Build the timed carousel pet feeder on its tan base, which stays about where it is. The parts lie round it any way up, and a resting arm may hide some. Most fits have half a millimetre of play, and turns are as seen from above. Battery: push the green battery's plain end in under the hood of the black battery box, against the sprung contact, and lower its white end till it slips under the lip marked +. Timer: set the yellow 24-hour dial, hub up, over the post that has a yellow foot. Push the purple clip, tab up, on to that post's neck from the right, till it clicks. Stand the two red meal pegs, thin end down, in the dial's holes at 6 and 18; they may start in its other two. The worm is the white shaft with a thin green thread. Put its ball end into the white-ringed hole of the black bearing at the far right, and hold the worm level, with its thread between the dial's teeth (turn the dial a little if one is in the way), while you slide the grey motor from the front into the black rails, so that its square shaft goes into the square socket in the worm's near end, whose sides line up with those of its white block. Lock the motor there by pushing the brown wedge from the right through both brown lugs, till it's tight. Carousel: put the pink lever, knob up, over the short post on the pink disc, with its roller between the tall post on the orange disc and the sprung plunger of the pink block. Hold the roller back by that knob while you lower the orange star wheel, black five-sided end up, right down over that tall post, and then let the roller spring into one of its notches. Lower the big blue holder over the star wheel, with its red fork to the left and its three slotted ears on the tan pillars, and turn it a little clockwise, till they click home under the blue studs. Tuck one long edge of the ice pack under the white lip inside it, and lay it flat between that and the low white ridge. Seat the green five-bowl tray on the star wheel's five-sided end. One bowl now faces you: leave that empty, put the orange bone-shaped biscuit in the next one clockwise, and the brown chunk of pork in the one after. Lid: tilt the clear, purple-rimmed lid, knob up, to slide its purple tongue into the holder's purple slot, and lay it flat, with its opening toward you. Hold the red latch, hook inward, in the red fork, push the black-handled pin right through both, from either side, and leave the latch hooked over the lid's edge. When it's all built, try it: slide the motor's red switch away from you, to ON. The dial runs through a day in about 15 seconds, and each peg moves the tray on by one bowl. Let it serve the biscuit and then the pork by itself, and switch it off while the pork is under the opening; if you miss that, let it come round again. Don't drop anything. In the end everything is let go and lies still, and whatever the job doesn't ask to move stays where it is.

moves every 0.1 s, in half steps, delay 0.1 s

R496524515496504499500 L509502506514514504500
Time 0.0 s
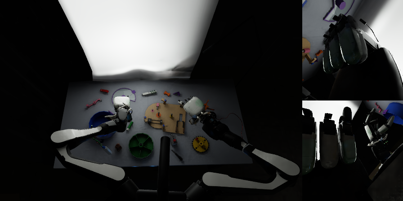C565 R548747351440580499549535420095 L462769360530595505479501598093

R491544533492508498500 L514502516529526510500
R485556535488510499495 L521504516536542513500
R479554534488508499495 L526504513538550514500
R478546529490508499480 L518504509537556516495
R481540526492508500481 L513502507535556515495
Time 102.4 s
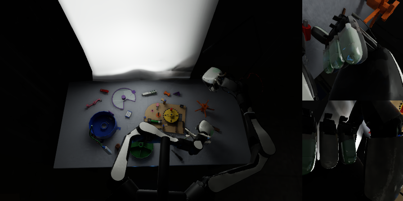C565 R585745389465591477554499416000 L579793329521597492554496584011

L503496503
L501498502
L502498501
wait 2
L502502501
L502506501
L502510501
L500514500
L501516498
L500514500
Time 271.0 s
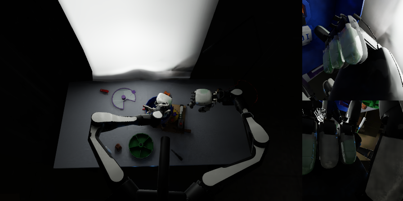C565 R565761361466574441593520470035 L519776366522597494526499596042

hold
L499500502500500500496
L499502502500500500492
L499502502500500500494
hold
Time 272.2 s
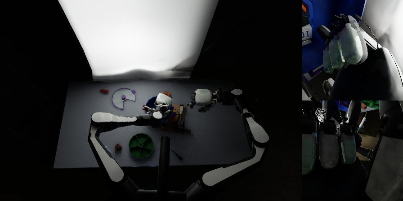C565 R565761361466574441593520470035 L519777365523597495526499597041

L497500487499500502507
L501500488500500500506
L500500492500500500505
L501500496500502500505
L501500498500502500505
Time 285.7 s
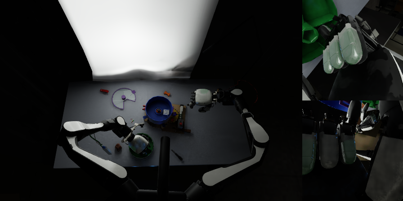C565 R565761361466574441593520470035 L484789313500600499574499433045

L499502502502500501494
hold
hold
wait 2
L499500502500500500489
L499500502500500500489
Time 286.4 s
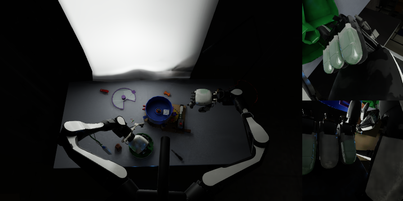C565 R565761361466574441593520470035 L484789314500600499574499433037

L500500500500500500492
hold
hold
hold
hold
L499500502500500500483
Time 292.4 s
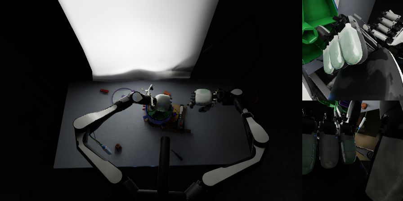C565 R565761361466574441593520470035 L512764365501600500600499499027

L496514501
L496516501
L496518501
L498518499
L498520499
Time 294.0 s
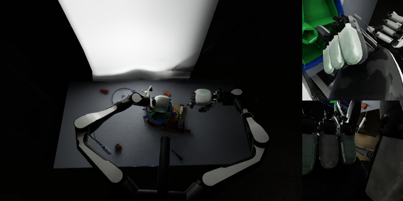C565 R565761361466574441593520470035 L511768365501600500600499499027

L498512499
L498514499
L498510501
L499506502
L500506500
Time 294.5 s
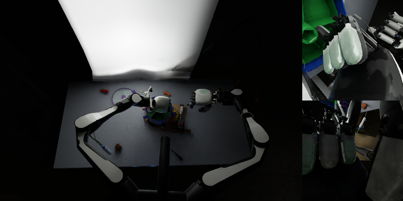C565 R565761361466574441593520470035 L511770365502600499600498499027

L500506500
L500506500
L500506500
L500504500
L500504500
L500500500
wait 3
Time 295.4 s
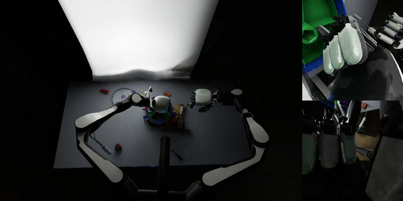C565 R565761361466574441593520470035 L511770365502600499600498499027

L500500500500500500516
L500500500500500500516
L500500500500500500512
L498500499500500500507
L496500501500500500505
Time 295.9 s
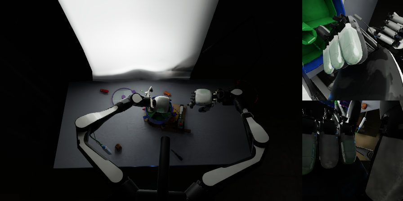C565 R565761361466574441593520470035 L512770365502600500600498499032

L494500500
L494500498
L496500499
L494500500
L494500500
L494500500
L494500498
L494500498
L496500499
L496500501
L496500501
hold
L496500499
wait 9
R484514523505502497500 L499474498
R468526543508506492500 L499446496
R442540570514512487506 L488428484503510497500
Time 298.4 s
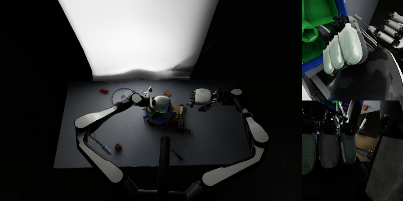C565 R564763365467576444593517468035 L511766364501600498600499500033

R424546586517514484506 L473428470502520494500
R414550593520516480514 L435456440495530497500
R408552592520514480514 L409480420492536498500
R404552589522516479521 L396506409487534503507
R402554588523516477517 L391522410486532505507
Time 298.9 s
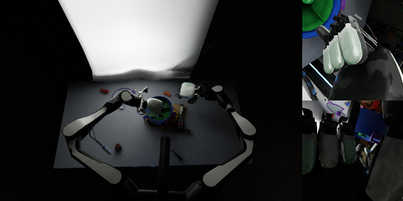C565 R550774384474588460590508458043 L499757352503600496597496478033

R404552574522514479514 L395536411488532507510
R407548563522512481510 L397542411487530509509
R423540540517506484507 L401548412487530509511
R440534526514502485506 L402550415487530511509
R464522511508500492505 L402554416484532512510
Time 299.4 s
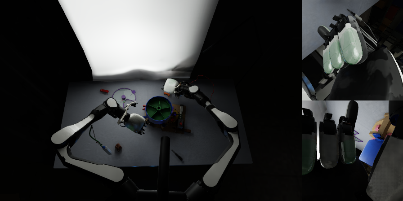C565 R532785401487597480586501449054 L473768330493599488586500449041

R483510502503500497505 L403554419487532511508
R496504499501500498505 L410550425487528511506
R502502501500502500505 L416546433487526511505
R500500500500500500505 L438534451490520508505
R500500500500500500505 L454526463492514506500
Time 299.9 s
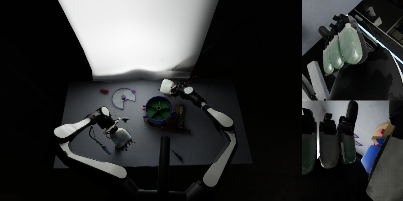C565 R530786401489598482586500449054 L452780313481597482570501429045

R500500500500500500505 L480514480495508503500
L494506492
L504500501
L504500501
L504500501
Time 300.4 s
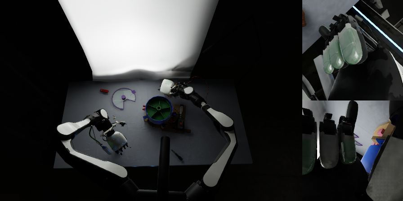C565 R530786401489598482586500449055 L449782310479596481568500427045

L504500501
L504500501
L504500501
L504500501
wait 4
R485514509 L497518503
R475524516 L497532505497502503500
R472524513500502500500 L495530503497502505500
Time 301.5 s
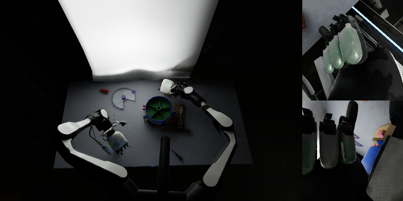C565 R530787402489598483586500448055 L449783311480596481568499426046

R477528502 L499528502
R487528501 L498528499498502501500
R498530499 L496526499
R498522499 L498518499
R497512497498500499494 L499516498
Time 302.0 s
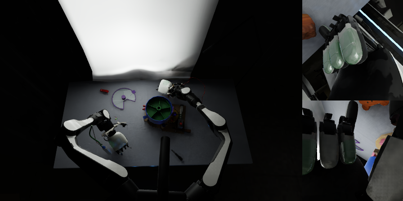C565 R527792404489598483585500448055 L449789311478595479566499425046

R495508497498500499494 L499516498
R496506499 L497516497
R496504499 L499516498
R498506499500498500485 L498510499499500502494
R498508499500498500485 L500504500499500502494
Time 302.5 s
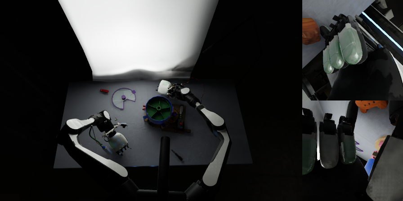C565 R527794404489598482585500448052 L448792311478595479566499425046

R499508498500500500473 L500502500500500500485
R497504497500500500481 L500500500500500500487
R499504498498500499486 L498500499500500500491
R499504498498500499486
R499504498500500500486
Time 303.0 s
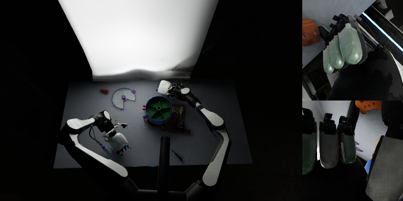C565 R527794404489598482585500447040 L449793311478595479566499425034

R499504498
R499504498
R501504498 L500500500500500500483
R499504498 L500500500500500500483
R499504498 L500500500500500500484
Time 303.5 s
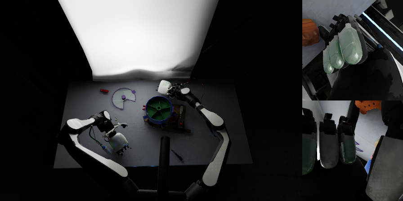C565 R527794404489598482585500448040 L449793311478595479566499425034

R501504498 L500500500500500500484
R501504498 L500500500500500500484
R499504498
R499504498
R499504498
R499504498
R499504498
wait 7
R499474498
R501448498
R497426503502506509490
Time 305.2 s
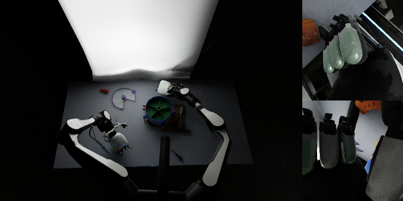C565 R525793402490597480585498448039 L449793311478595479566499425034

R502410517504516516490
R495406517504534526490
R486406515504546532490
R470406503502552533490
R461408492498554531490
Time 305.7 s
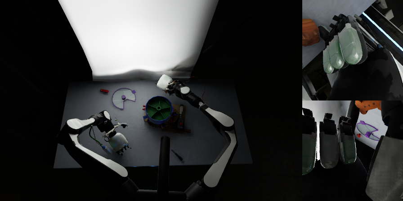C565 R522777403468594485569512429039 L449793311478595479566499425034

R454406480495554526490
R444408461485556527490
R444416444481552518490
R448424431478552515490
R442444406470548511490
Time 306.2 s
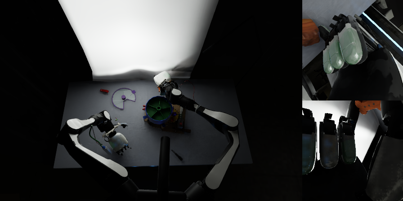C565 R512761394448585496525510404039 L449793311478595479566499425034

R446462391465544505490
R453480386465544501490
R459490388465544499490
R469506413471538499490
R479518439478530496490
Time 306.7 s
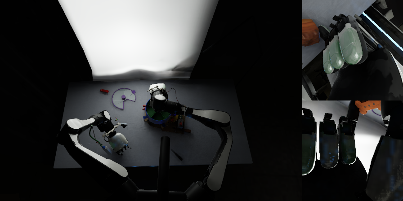C565 R502759366443582492482478404039 L449793311478595479566499425034

R489532472490516497490
R498540493498506499490
R501526502
R503506505
R502494507
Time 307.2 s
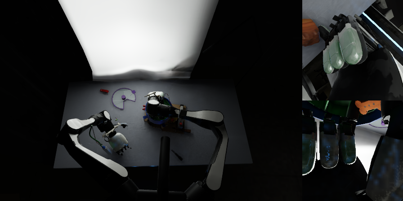C565 R501766361444583492475474407039 L449793311478595479566499425034

R500490508
R500490508
R500490508
R500490508
R500490508
R500492506
R501494504
R501498502
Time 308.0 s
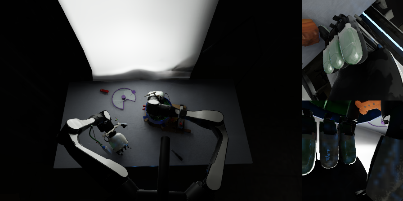C565 R500765362444582492475474407039 L449793311478595479566499425034

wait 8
R500504500
R500512500
R500512500
R501516498500500500490
R501516498
R501514496
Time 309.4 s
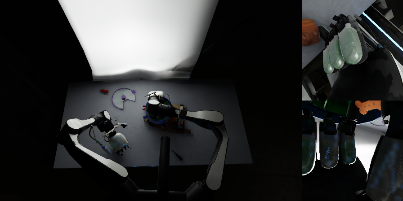C565 R500766363443582494475475407039 L449793311478595479566499425034

R501516496499500502490
R501520496
R503518495
R502520492
R502524492
